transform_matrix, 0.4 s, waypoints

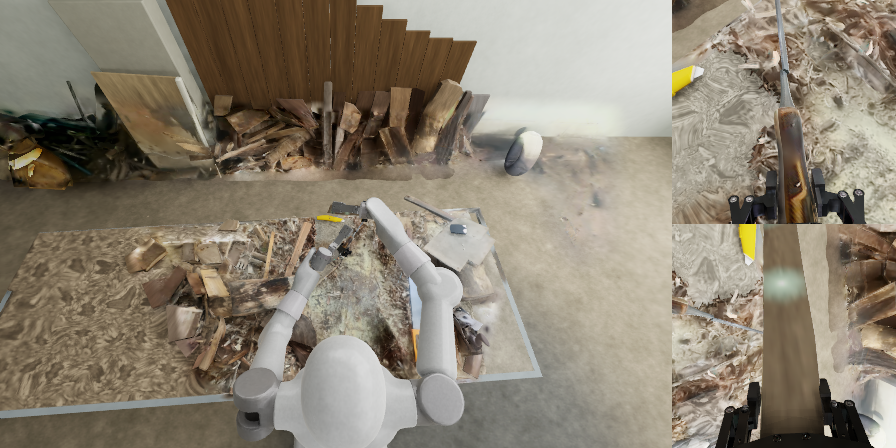R 691 -103 267, 50 2 -86, 86 -10 50, 46. L 605 -22 71, 53 -40 -74, -60 -80 0, 28. Camera 69 23 1331, 47 0 -88, -1 -100 0
right matrix: 0.073 0.862 0.502 0.691 0.995 -0.098 0.025 -0.103 0.070 0.497 -0.865 0.267; gripper: 0.046
left matrix: 0.596 -0.600 0.534 0.605 -0.445 -0.800 -0.402 -0.022 0.668 0.002 -0.744 0.071; gripper: 0.028

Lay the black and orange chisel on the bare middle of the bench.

right matrix: 0.004 0.884 0.467 0.662 0.998 -0.031 0.049 -0.112 0.058 0.466 -0.883 0.273; gripper: 0.000
left matrix: 0.481 -0.762 0.434 0.469 -0.563 -0.648 -0.514 -0.001 0.672 0.003 -0.740 0.070; gripper: 0.000
